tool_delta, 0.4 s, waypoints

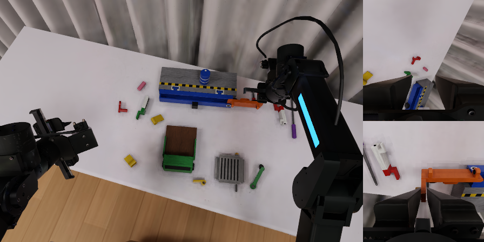R 267 673 361, 2 96 27, -100 -1 9, 8. L -276 564 210, 7 70 71, -25 -67 70, 38. Camera 763, 0 92 39, 100 0 0

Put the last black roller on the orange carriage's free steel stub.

R501511501500500500492 L500500500500500500499
